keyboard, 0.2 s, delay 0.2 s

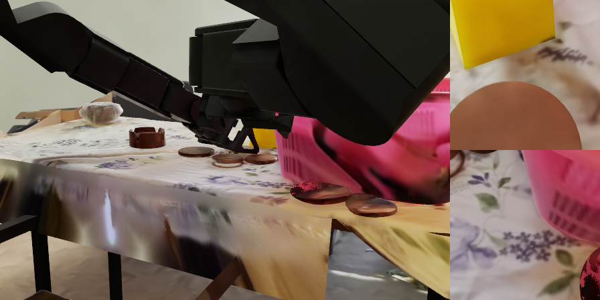R 49 136 790, 26 65 72, 94 0 -34, 99. L 35 230 1122, 65 56 51, 62 0 -79, 99. Camera 250, 0 21 98, 100 0 0

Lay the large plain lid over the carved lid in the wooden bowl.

L> a4 f4 w2 x1
